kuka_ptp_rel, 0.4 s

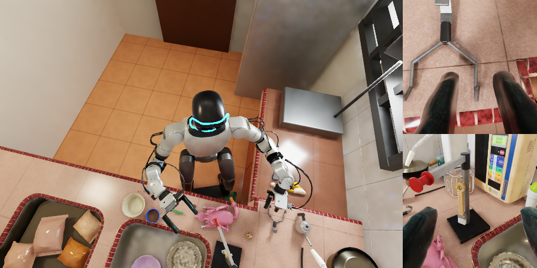R joints -28 -32 -22 -33 42 65 26, 341 -119 344, 80 59 -10, 59 -80 -2, 73. L joints -19 48 5 9 -13 47 -51, 324 273 131, 61 -30 -74, -43 -90 1, 31. Camera 371 -66 1127, -43 5 -90, 12 99 0

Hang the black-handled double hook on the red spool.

L: PTP_REL {A1 -2.75, A2 -2.13, A3 -2.18, A4 5.10, A5 1.41, A6 -2.98, A7 0.86}
L: GRIP(26.2)
